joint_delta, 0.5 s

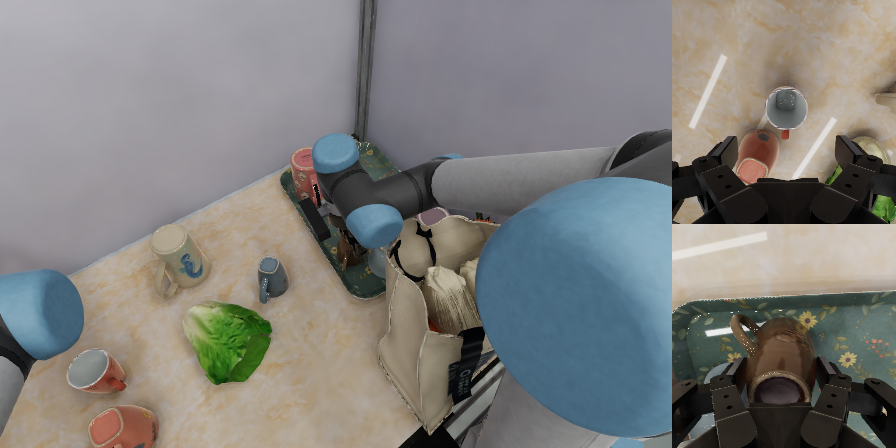R joints -191 -76 119 -133 -98 -91, 499 -297 64, -3 -13 -99, 99 -17 -1, 59. L joints -200 -82 100 -109 -90 -50, 548 251 217, 0 0 -100, 51 -86 0, 85. Camera 150 1 757, 48 -35 -81, -60 -80 0

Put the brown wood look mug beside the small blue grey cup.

R500496501498501500460 L500500500500500500501
